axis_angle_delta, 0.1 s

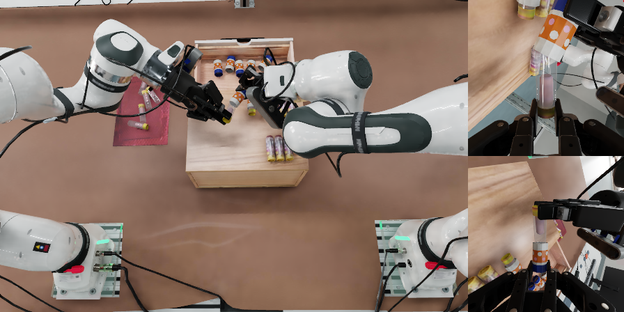R 390 16 291, 30 61 -74, 44 60 67, 28. L 303 67 314, -47 -79 -39, 18 -52 84, 21. Camera -50 27 1046, 32 2 -95, -1 -100 -3

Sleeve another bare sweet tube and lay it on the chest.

right position: -0.4 0.1 0.0; rotation: -0.19 -0.21 0.96 0.4; gripper: 0.0
left position: 0.9 -1.3 0.0; rotation: 0.06 -0.51 -0.86 3.2; gripper: 0.1
